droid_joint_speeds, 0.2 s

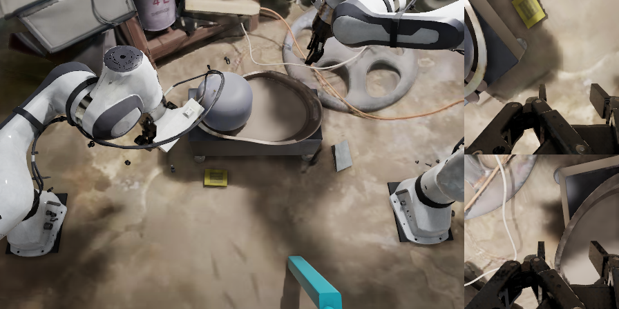R joints 34 -8 9 -125 7 125 -40, 382 -270 305, 3 15 -99, -97 23 0, 53. L joints 14 -52 -70 -121 -48 96 -96, 113 163 304, 0 0 -100, -80 60 0, 53. Camera -284 -29 1123, 39 1 -92, -3 -100 -2

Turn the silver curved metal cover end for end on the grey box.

[0.06, 0.28, 0.08, 0.26, -0.10, -0.02, -0.11, 0.39, 0.42, 0.02, -0.40, 0.44, -0.11, 0.00, -0.45, 0.39]
